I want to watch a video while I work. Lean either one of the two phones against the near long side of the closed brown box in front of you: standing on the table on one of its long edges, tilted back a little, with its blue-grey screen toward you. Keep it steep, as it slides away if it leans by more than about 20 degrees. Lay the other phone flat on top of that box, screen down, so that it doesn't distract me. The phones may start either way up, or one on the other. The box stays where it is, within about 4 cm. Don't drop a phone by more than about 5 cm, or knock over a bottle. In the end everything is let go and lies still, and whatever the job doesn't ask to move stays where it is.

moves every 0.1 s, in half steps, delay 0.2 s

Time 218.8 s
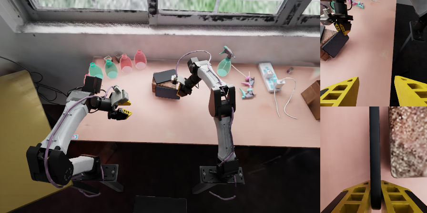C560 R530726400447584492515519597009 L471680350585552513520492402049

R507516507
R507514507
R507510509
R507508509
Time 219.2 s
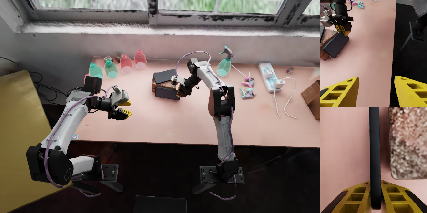C560 R530727400447584491515520597009 L471680350585552513520492402049

R507508509
R507508509
R505506508
R502504506
R500504504
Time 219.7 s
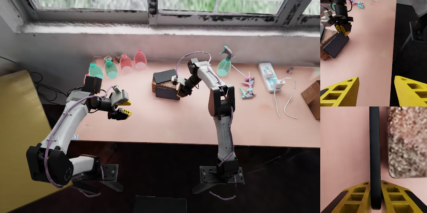C560 R531728401447584491515520597009 L471680350585552513520492402049

R500504502
R500504500
R500504498
R500504498
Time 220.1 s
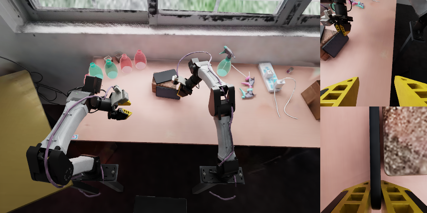C560 R531728402446584491515520597009 L471680350585552513520492402049

R500504498
R500504498
R500504498
R500504498
R500504498
R500504498
R500504498
R500504498
R500504498
R500504498
R500504498
R500504498
R500504498
R502504498498500500534
R502504498498500500534
R502502498498500498524
R502498496
R502494498
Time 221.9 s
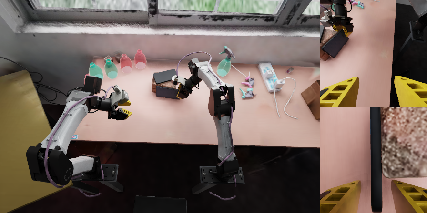C560 R531729402445583491514520597041 L471680350585552513520492402049

R504494498
R516472501
R528450502502500500500
R542432497
R551432490
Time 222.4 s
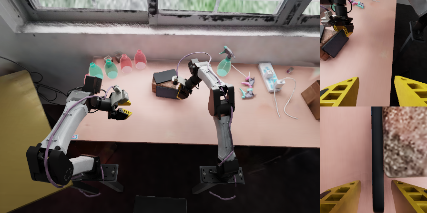C560 R531728401445583490514521597041 L471680350585552513520492402049

R547430480
R537422481506498500500
R526426480506496500500
R522440478506496500500
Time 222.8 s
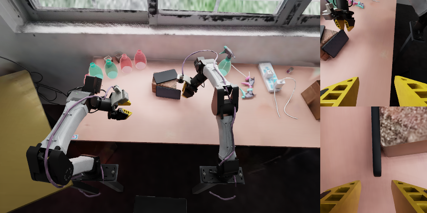C560 R538724401446583490516522596041 L471680350585552513520492402049

R520452480
R520456480
R519456482506500500500
R517456485506500500500
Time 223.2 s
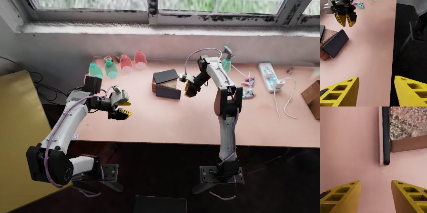C560 R541719398446583489515522596041 L471680350585552513520492402049

R517458485506500500500
R515460485506498500500
R511462487506498500500
R509464493508498499500
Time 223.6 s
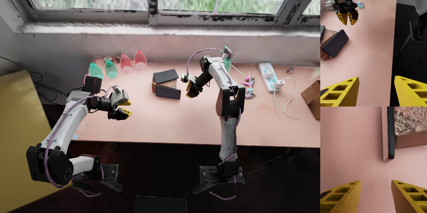C560 R543717396446583489515523596041 L471680350585552513520492402049

R507466493506500500500
R506468494506500500500
R506468496506500500500
R506468496506500500500
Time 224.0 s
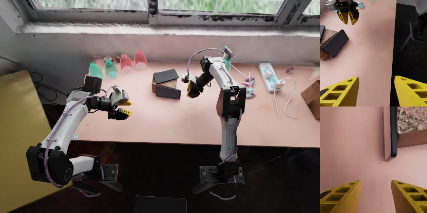C560 R544717396446583489514522596041 L471680350585552513520492402049

R506470498506500500500
R506482498
R504496498
R502506500
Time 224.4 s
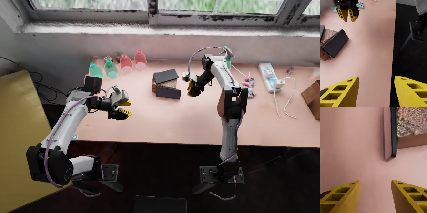C560 R544713395445583491514520597041 L471680350585552513520492402049

R500508500
R500508500
R500508500
R500508500
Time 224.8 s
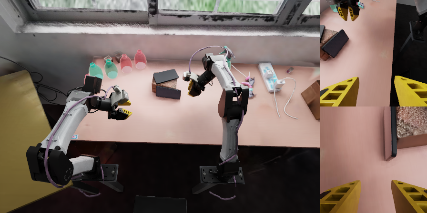C560 R544712395445583491514519597041 L471680350585552513520492402049

R500506500
R500506500
R500506502
R500506502
R498504502
R500504502
R500504502
R498504502
R500504502
R500504502
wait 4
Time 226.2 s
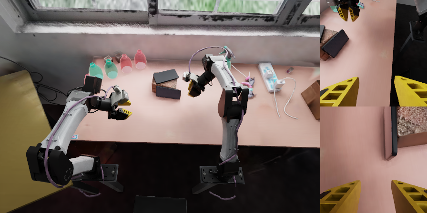C560 R544713395446583491514520597041 L471680350585552513520492402049

hold
hold
hold
hold
hold
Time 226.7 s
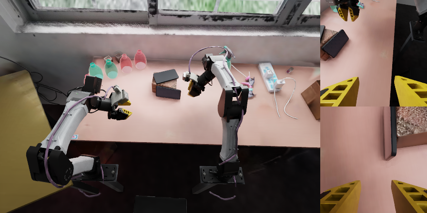C560 R544713395446583491514520597041 L471680350585552513520492402049

hold
hold
hold
hold
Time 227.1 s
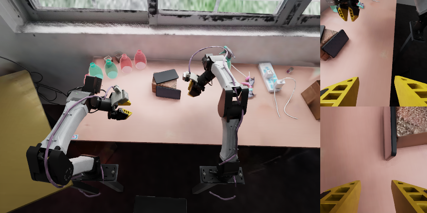C560 R544713395446583491514520597041 L471680350585552513520492402049

hold
hold
hold
hold
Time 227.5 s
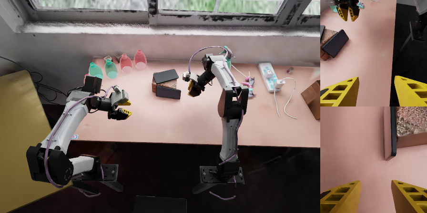C560 R544713395446583491514520597041 L471680350585552513520492402049

hold
hold
hold
hold
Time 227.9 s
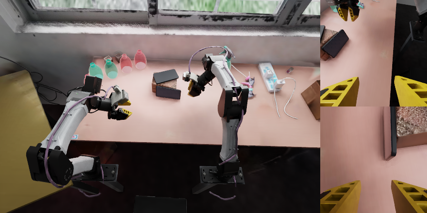C560 R544713395446583491514520597041 L471680350585552513520492402049

done
